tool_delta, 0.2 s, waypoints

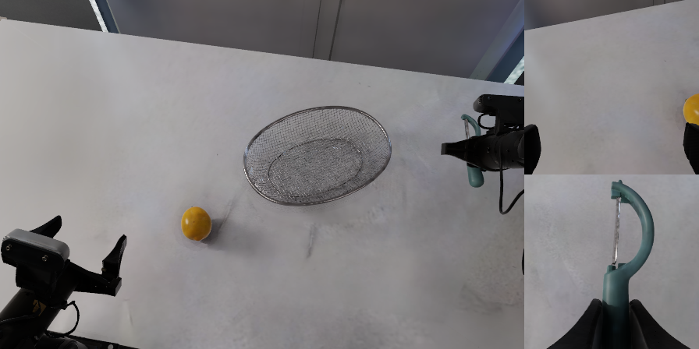R 399 626 410, 5 86 50, 100 -1 -9, 19. L -269 577 227, 17 39 90, 95 16 -25, 100. Camera 732, 0 86 50, 100 0 0

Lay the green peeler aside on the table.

R443463464498495501494
